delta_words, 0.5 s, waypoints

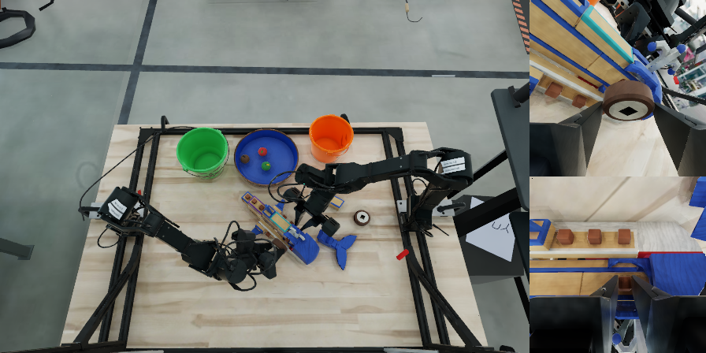R 89 937 270, -48 71 -51, 73 0 -69, 13. L 20 930 204, 85 36 39, 52 -70 -49, 51. Camera 1021, -1 90 43, 100 2 0

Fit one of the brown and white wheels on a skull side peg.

R right 0 close 13 L right 9 down 10 away 4 tipaway 0 close 16
